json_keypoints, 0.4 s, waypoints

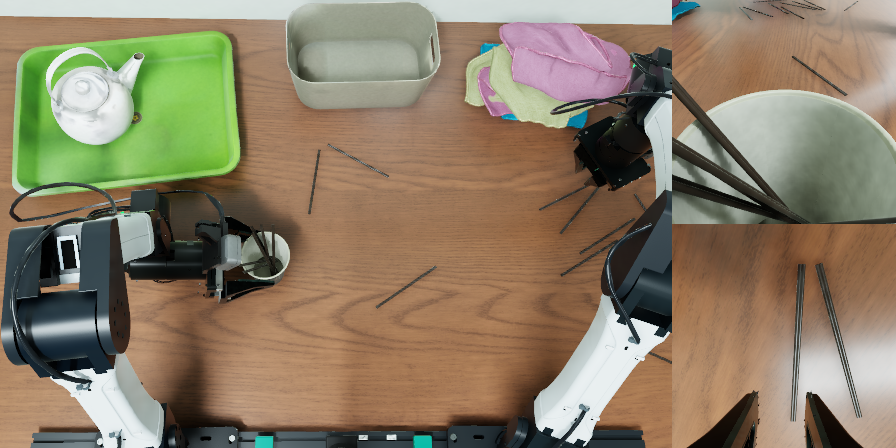R 420 -398 68, 3 -1 -100, -89 -46 -2, 20. L 274 118 63, 6 -97 -23, -100 -6 0, 66. Camera 44 39 904, 33 -3 -94, -1 -100 3
{"right": {"points": [417.0, -397.5, 188.4, 437.8, -388.9, 68.9, 402.1, -407.2, 68.1]}, "left": {"points": [266.9, 234.4, 91.5, 231.0, 115.3, 63.4, 317.3, 120.6, 63.6]}}

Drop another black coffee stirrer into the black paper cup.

{"right": {"points": [414.6, -401.3, 150.4, 434.6, -391.6, 30.7, 398.0, -410.5, 30.2]}, "left": {"points": [266.8, 234.4, 91.5, 231.4, 115.3, 63.5, 316.7, 120.5, 63.6]}}
